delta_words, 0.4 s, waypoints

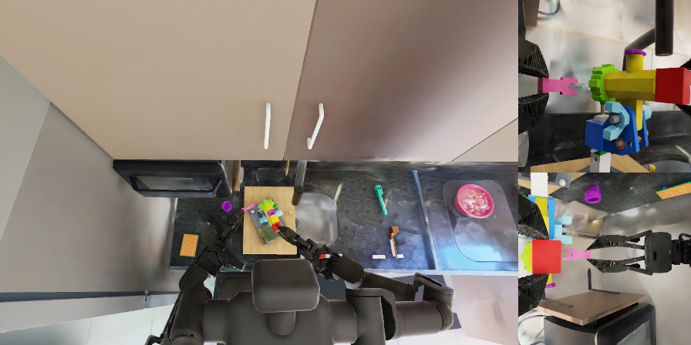R 92 1133 226, -81 2 59, 0 -100 3, 40. L -62 1142 297, 51 1 86, 5 100 -4, 19. Camera 1347, 1 92 39, 100 -1 0

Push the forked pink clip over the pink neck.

R tipaway 0 close 40 L right 27 up 6 away 11 tipaway 1 cw 1 tipleft 2 close 19
